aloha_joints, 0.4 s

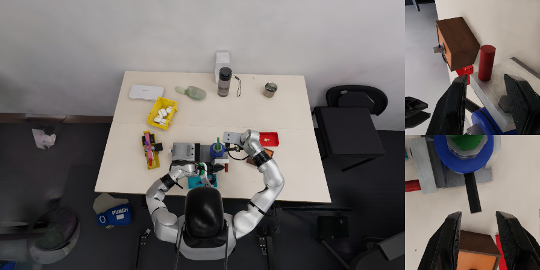R joints -110 -64 85 18 35 37 72, 352 -154 157, 17 27 -95, 97 -20 11, 33. L joints -57 35 -45 -2 39 -31 -35, 260 -85 86, 13 -86 -49, 3 50 -87, 34. Camera 2 0 1058, 41 0 -91, -4 -100 -2
[-0.996, 0.606, -0.794, -0.032, 0.678, -0.545, -0.610, 0.42, -1.918, -1.113, 1.489, 0.314, 0.606, 0.649, 1.252, 0.40]

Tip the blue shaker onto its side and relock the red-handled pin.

[-0.996, 0.606, -0.794, -0.032, 0.678, -0.545, -0.610, 0.42, -1.848, -1.057, 1.491, 0.544, 0.580, 0.394, 1.372, 0.42]
